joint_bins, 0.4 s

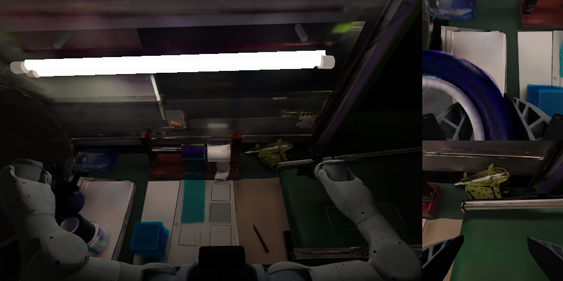R joints -102 22 97 -96 116 45 -7, 494 -422 320, 58 4 -81, 7 -100 0, 80. L joints -87 -50 122 -64 -83 47 -70, 321 604 441, 26 0 -97, 0 -100 0, 30. Camera -65 6 1245, 63 3 -77, 1 -100 -3

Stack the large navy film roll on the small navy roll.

128 128 128 128 128 128 128 255 103 114 162 107 122 111 127 0
